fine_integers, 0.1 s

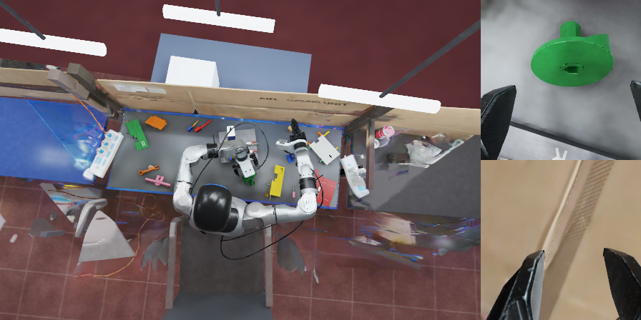R 404 -249 203, 91 25 -34, 23 37 90, 40. L 193 -87 65, -43 -30 -85, -52 86 -5, 81. Camera 55 -72 1270, 15 2 -99, 15 -99 0
40448,-24918,20295,9924,18043,10117,4025,19283,-8698,6461,6846,-25230,2541,8069

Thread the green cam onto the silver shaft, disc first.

40449,-24922,20335,9929,18021,10121,4110,19148,-8757,6273,6750,-25263,2576,8183
